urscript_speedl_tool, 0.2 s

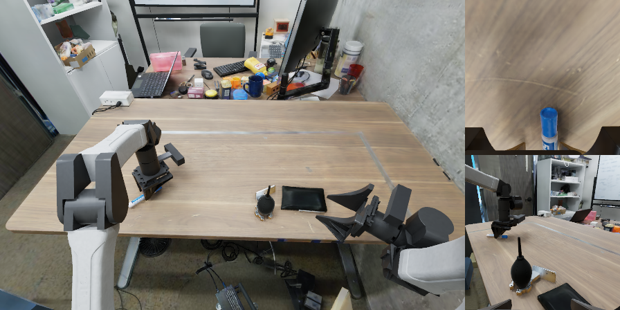R 248 521 300, -79 0 61, 61 0 79, 74. L -301 619 413, -6 100 -5, 64 0 -77, 43. Camera 633, 0 72 69, 100 0 0

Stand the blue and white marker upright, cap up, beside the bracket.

speedl(in_tool([0.000, 0.000, 0.000, 0.00, 0.00, 0.00]), a=5) # right
rq_move(0) # right
speedl(in_tool([-0.007, 0.002, -0.004, -0.01, -0.05, -0.03]), a=5) # left
rq_move(113) # left
